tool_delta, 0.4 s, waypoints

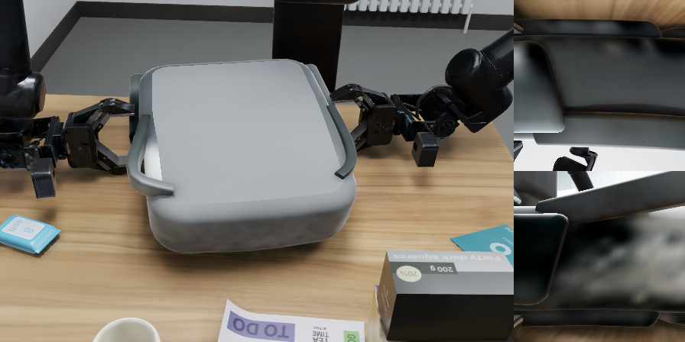R -187 536 814, 99 1 16, -1 100 -1, 96. L 134 537 869, -99 0 -16, 0 -100 0, 96. Camera 609, 1 60 80, 100 -2 0

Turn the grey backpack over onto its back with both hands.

R500500502500500500442 L500500502500500500444
